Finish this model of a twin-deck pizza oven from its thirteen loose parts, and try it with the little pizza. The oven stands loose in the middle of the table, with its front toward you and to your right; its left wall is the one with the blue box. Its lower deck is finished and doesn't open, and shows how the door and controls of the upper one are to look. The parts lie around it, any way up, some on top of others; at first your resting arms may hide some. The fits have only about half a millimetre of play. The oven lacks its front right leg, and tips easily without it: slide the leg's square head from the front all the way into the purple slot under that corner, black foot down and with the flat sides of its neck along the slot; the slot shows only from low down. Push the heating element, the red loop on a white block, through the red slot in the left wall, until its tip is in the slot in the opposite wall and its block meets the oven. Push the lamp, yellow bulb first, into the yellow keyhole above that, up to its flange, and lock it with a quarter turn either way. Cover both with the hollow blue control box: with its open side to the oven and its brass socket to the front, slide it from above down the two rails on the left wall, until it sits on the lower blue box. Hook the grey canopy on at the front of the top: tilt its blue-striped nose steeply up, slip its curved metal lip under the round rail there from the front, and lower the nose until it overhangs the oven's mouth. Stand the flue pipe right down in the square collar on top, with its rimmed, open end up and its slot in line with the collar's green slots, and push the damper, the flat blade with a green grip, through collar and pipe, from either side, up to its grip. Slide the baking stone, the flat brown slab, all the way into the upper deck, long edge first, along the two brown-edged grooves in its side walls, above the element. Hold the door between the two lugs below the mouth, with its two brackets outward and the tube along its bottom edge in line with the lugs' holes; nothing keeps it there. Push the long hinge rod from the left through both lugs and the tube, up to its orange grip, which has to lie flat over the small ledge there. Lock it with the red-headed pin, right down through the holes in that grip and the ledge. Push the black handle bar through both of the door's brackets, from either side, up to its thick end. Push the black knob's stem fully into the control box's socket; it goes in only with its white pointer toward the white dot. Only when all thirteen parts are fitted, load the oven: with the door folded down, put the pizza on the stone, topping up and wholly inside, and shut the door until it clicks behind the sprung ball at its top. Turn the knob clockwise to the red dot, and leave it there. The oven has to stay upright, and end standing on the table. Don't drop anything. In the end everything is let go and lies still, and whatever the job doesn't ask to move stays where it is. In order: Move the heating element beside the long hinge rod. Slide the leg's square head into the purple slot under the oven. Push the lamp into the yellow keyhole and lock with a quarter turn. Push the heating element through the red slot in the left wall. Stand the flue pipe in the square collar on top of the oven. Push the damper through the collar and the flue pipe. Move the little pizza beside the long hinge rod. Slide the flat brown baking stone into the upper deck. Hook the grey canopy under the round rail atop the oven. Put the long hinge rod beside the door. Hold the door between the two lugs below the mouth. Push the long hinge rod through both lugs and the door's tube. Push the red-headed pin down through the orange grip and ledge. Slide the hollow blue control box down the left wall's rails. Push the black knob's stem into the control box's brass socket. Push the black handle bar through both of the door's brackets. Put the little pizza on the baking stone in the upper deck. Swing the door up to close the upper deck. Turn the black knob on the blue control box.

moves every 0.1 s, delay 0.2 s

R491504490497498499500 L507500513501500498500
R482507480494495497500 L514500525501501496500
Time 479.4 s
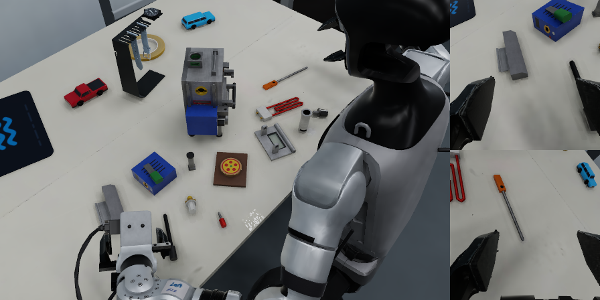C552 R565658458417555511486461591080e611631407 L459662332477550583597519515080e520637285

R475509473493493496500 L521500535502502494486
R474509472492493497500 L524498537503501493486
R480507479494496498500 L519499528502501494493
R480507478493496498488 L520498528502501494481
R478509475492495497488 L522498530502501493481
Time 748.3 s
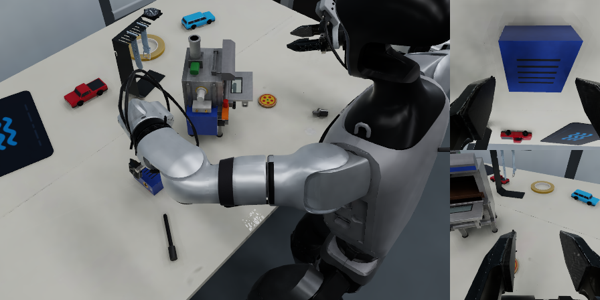C552 R540641440407528524525502597044e620623402 L467674371481597513433497426079e489613328

L496511501
L497508500
L498505500
L499503501
hold
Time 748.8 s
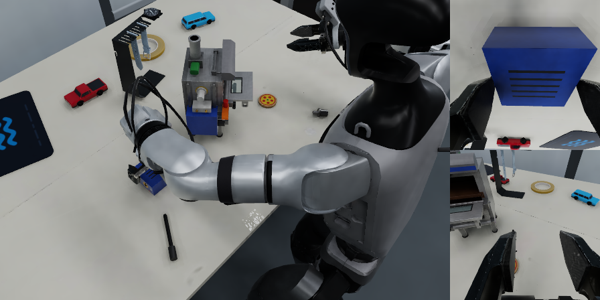C552 R540641440407528524525502597044e620623402 L465679371480597513434497425079e490615330

hold
hold
hold
hold
L500500500500500501460
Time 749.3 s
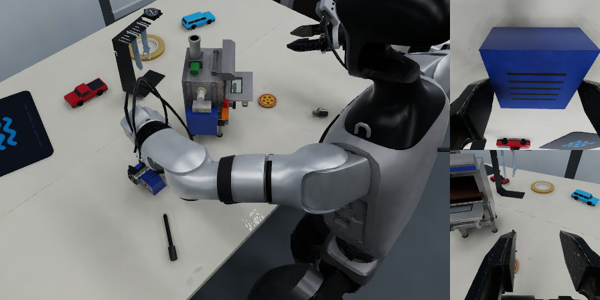C552 R540641440407528524525502597044e620623402 L465679371480597513434496425079e490616331

L500500500500500501460
L501500501500500500460
L500500500500499500460
L500500500500499500460
L500497500
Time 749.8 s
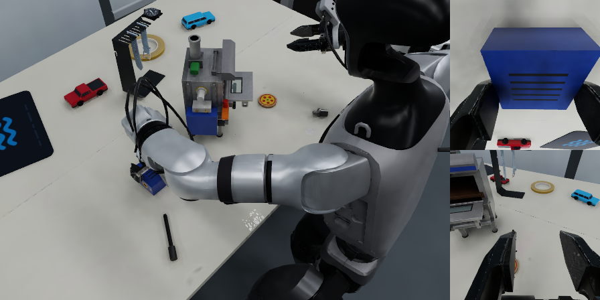C552 R540641440407528524525502597044e620623402 L465679371479597513433496426067e490615331

L501494500
L502486501
L502478502
L502481504
L502489504
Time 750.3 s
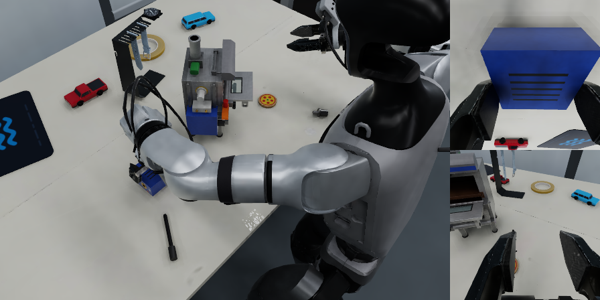C552 R540641440407528524525502597044e620623402 L464676370479597511435494425067e490615330

L502496503
L501496503
L500496503
L501496503
L500497502
L500498502
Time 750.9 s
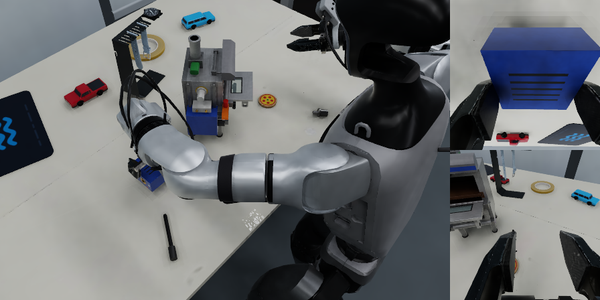C552 R540641440407528524525502597044e620623402 L465674371479597512434495425067e489613330

hold
hold
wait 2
R510509493500497499500 L505496504502497497490
R520518487500495498500 L511492507503494493490
R517514489501496499500 L511492507504494493490
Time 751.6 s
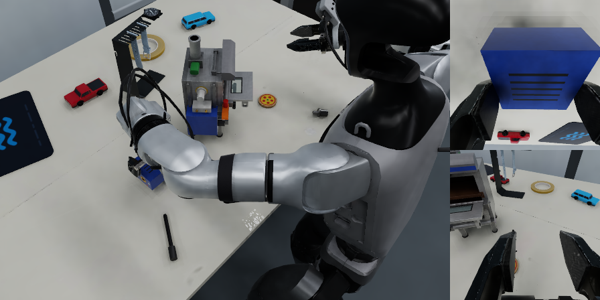C552 R541642439407528522524503597044e621623400 L465673371479597512435496425067e489613330

R517513489502495500500 L510492506504493492490
R521517486501494499500 L510491505504492491490
R523521486501495498500 L510492504504491490490
R523520485501494499500 L510491504505492490490
R524523483501493499500 L509491504505491490490
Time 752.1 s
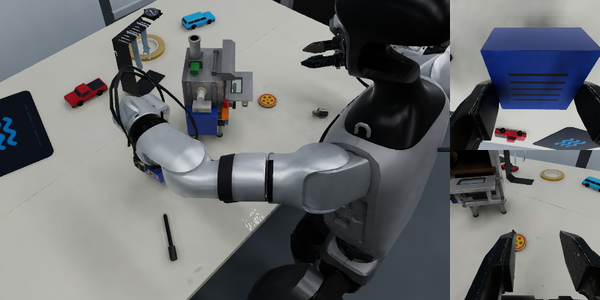C552 R551650434406531515517503598044e625625393 L469670374489598515444506418067e489612330

R528527481500493498500 L509491503505490489490
R519519486500495498500 L507494503504493492490
R519518485500495498500 L507495502504492491490
R522523482499494498500 L508495501504491490490
R528528480499493497500 L509493501505490488490
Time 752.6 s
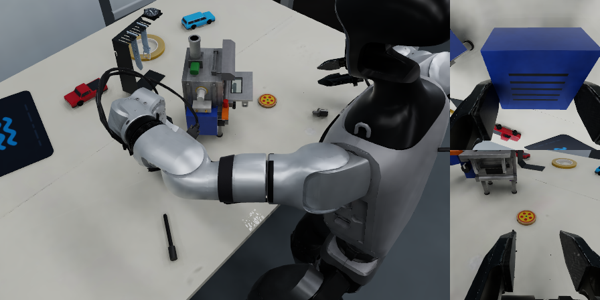C552 R560658428405532508509501600044e627627386 L472665376498598520454517413067e489612328

R520520485499495498500 L507495501504493492490
R520520484499495498500 L508495502504493491490
R523523481498494498500 L508494502504492490490
R529528479498493497500 L509492502505490488490
R520520484499495498500 L507495501504493492490
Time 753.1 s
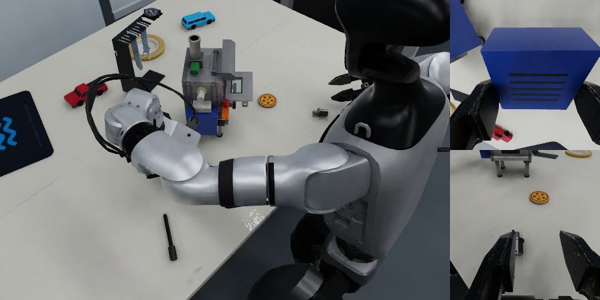C552 R569667422406533500501502600044e626630383 L474662377507596526468527409067e489612326

R511511490499497498500 L509493502505492490490
R504504494 L511490503506489487490
R502503495 L512487503507486483490
R502503496 L512486504508485482490
R502503496 L512486504508485482490
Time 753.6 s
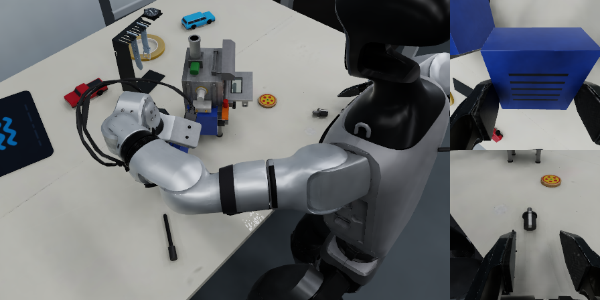C552 R574672419406535496496501600044e625632381 L477658377517593534488536408067e489613322

R501502496 L512486503508485482490
R501501497 L513485504508485483490
L512485504508485483490
L512485505509485482490
L511485505509485482490
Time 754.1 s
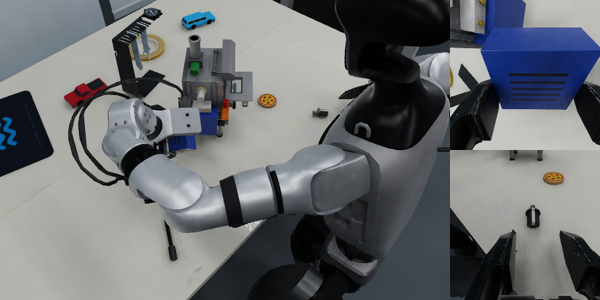C552 R575672418407536495496503600044e626632381 L480651379528583548519544412067e490612315

L510484505509485482490
L510484505508485483490
L510484505508485483490
L510485505508485483490
L510485505508485482490
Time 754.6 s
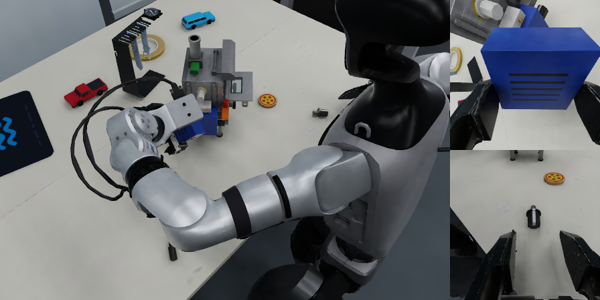C552 R574672417407536495495503600044e626632381 L482645381533570564549545425067e491611308

L510484505508485482490
L509484505508485483490
L509485505508485483490
L509485505508485483490
L509485506508485483490
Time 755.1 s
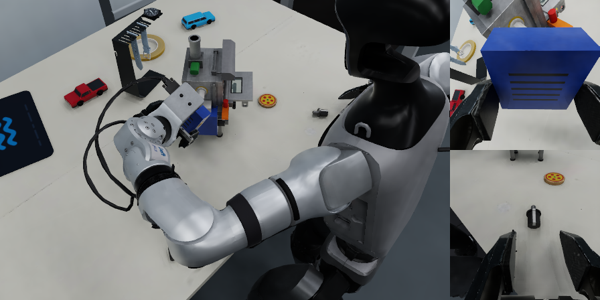C552 R574672417407536495495503600044e626632381 L484638382531554578574538444067e494609302

L509485507508485483490
L509485507508485482490
L509485508507485482490
L508485509507485483490
L509486511507485483490
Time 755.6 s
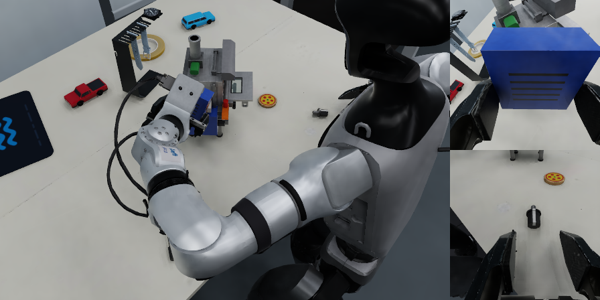C552 R574672417407536495495503600044e626632381 L486632385522538590592523468067e495607299

L509487513507485483490
L508489515505488485490
L507492515504491489490
L505493513503494492490e496511507
L504494510502495494490e497510505
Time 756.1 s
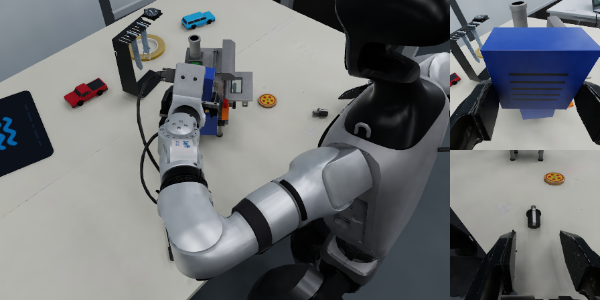C552 R574672417407536495495503600044e626632381 L488626391510527596599505488067e495607299

L502494508502496495490
L501495504501497498490
L502499504
L502501505
L501503505
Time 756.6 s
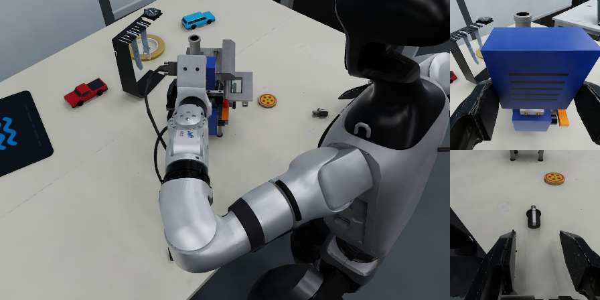C552 R574672417407536495495503600044e626632381 L488625394506525597600500494067e494610302

L499503503
L498504503
L499502502
hold
hold
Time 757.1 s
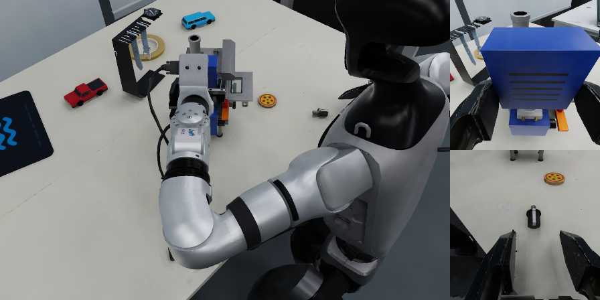C552 R574672417407536495495503600044e626632381 L489626396507524597600498493067e493612303

hold
L498502500
L497503501501500501490
L498504501
L499504501
L500503500
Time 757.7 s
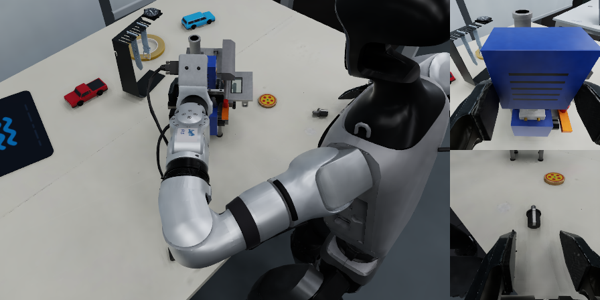C552 R574672417407536495495503600044e626632381 L488627397506524597600500494067e493612304

L500502500
L501502500
L501502501
L501502501
L500502501
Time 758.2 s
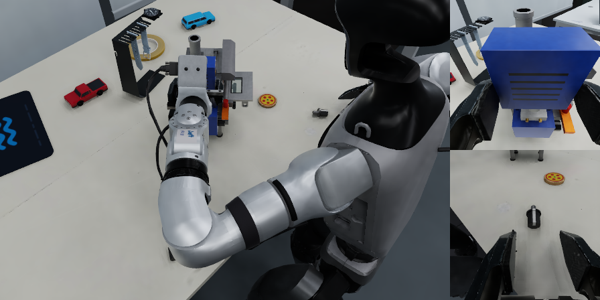C552 R574672417407536495495503600044e626632381 L488627397506523597600500494067e493613304

hold
L500501501
hold
L500502501
hold
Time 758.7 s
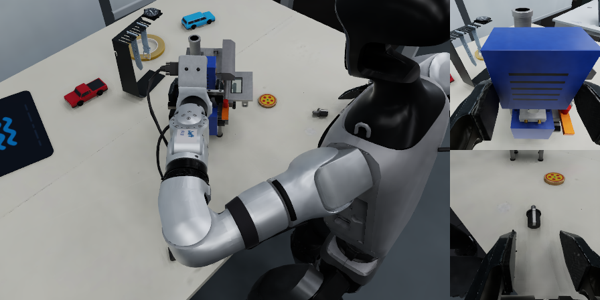C552 R574672417407536495495503600044e626632381 L488628397507523597600499493067e493613304

L500502500
L500504500
L500505500
L499507500
L499507500
